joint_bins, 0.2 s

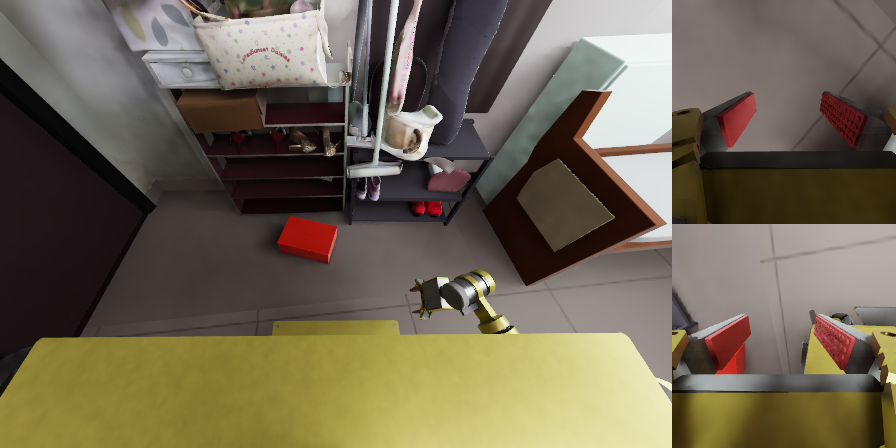R joints -111 93 -117 112 -6 -84 -65, 298 -298 -288, 13 16 -98, -99 3 -13, 70. L joints -33 -79 99 -95 15 33 -67, 4 543 -428, 11 9 -99, 65 -76 0, 71. Torso joints 11. Base. Camera 63 -2 596, 55 0 -83, -1 -100 0

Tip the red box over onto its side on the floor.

128 128 128 128 128 128 128 220 128 128 128 128 128 128 128 222 128 129 128 127
